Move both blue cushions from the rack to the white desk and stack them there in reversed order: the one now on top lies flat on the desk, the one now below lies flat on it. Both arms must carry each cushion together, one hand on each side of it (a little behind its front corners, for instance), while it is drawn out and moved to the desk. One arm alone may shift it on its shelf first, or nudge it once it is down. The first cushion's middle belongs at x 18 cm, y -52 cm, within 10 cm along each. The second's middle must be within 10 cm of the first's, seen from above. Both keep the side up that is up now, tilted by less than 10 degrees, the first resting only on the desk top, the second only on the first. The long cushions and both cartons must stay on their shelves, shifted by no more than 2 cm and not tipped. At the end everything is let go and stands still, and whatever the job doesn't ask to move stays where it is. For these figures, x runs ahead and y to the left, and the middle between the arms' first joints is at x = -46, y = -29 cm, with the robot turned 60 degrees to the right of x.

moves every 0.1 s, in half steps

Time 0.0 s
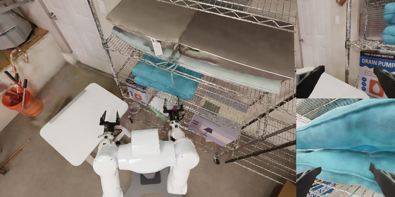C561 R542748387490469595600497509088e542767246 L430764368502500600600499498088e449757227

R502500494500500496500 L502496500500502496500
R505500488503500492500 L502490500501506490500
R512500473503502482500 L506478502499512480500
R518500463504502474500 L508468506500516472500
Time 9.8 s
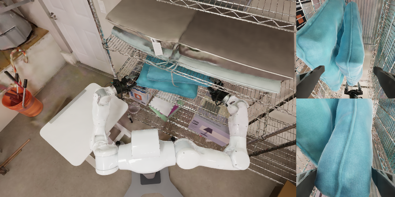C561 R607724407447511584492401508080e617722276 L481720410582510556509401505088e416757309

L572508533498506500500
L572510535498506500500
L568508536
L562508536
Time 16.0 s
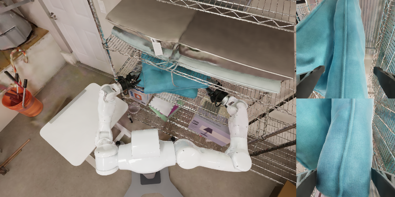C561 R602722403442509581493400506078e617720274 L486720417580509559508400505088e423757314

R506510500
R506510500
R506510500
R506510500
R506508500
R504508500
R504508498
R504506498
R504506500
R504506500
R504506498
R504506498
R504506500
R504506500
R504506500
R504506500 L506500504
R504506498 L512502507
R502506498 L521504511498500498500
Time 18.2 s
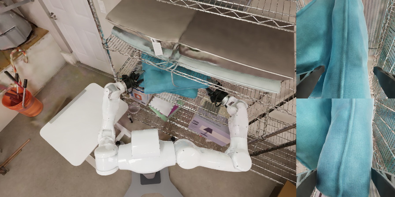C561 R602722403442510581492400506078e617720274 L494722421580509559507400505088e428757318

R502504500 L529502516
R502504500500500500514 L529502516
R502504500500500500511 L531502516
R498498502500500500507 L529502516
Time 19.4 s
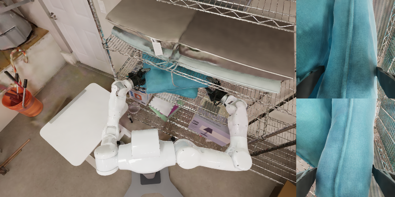C561 R603724406446514583491401511087e617719275 L504724427579510560508401507088e434755322

R484484499 L510492497
R488484499504498502460 L510492497500502498460
R490486499504498502460 L508490497500502498460
R490482499506498504460 L508490497502502498460
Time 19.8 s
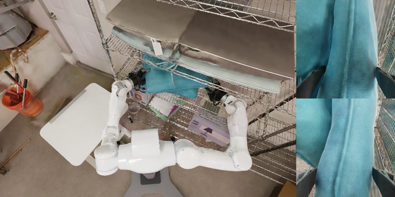C561 R603724406446514583491401511082e617719275 L504724427579511560508401507083e434755322

R488482499506498504460 L508488497502502498460
R488482499504498502460 L508490497502502498460
R488480499504498502460 L508490497502502498460
R488480499506496502490 L508490497
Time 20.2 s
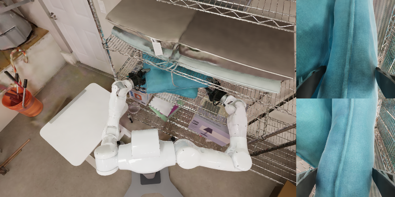C561 R603724406447514584491401511081e617719275 L504724427579510560508401507082e434755322

R490480499506496504490 L508488495
R488480499506496504490 L508490495
R486472497506496502490 L506482494
R486464495506496502490 L505474492
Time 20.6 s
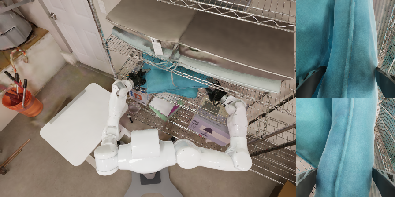C561 R603724406447514584492401512081e617719274 L504723427579511560508401507082e434755322

R485448491508496503490 L503458488504502496490
R485434489512496501490 L503444484508502497490
R483430489512496501490 L501438484508502497490
R483434489512496503490 L501442486508502497490
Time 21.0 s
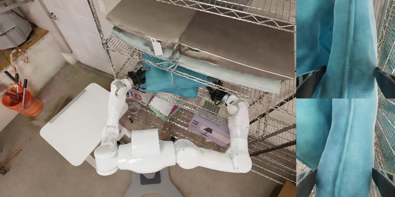C561 R603718404447513584491401510081e617720273 L504717425580509560507400505082e434754323

R482448493510496503490 L503460490506502498490
R484462497508496501490 L504476494
R484468497508496501490 L504484494
R484468497508496501490 L504484494
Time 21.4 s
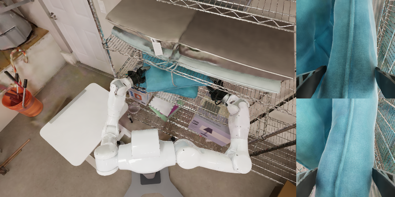C561 R603716403447513584491401509081e617720273 L504715425580508560507400505081e434754324

R484470497508496501490 L504484494
R484470499508494503490 L504484494
R484470499508494503490 L504484494
R484470499508496501490 L504486496
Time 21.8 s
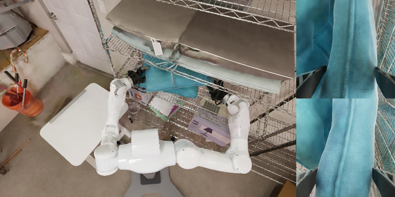C561 R603716404447512584492401509081e617720273 L504714424580508560507400504081e434754324

R484470499508496501490 L502492498
R484472497508494501490 L502494498
R482472497508494501490 L502494498
R482472497508494501490 L502494498
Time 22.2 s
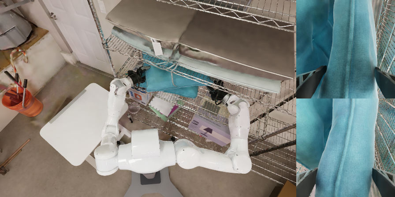C561 R603716404448512584492401509081e617720272 L504713424580508560507400504081e434753324

R482472499508494501490 L502494498
R482472499506494500490 L502496498
R482472497506496500490 L502496498
R482472497508496501490 L502496498
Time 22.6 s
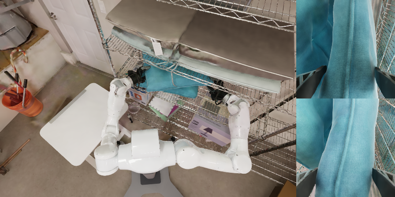C561 R603715404448512584492401509081e617720272 L504713424580508560507400504081e434753324

R482472497508494501490 L502496498
R482472499506494500490e502490502
R482472499506494500490
R480476499506494502490
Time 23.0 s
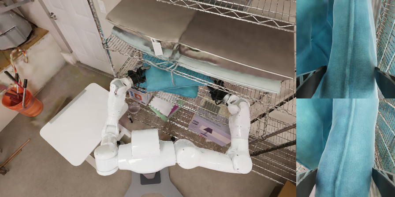C561 R603715404448512584491401509081e617720272 L504713424580507560506400503080e434753324

R480478499506494502490
R482476497506494502490
R479470491508494501490 L499494492502500498490
R477464483510494501490 L495488484504500498490
R466460460514494499490 L484486461508500499490
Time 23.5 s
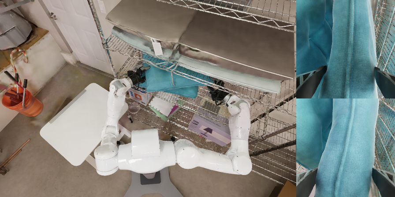C561 R603714402448511585491401508081e617720271 L504711423580506560506400502080e434754323

R460458439518494499490 L476486442510500497490
R449476421518492497490 L465506420510498497490
R440492408520490495490 L456524403512496497490
R434506404520490495490e441572426 L448540399512496497490
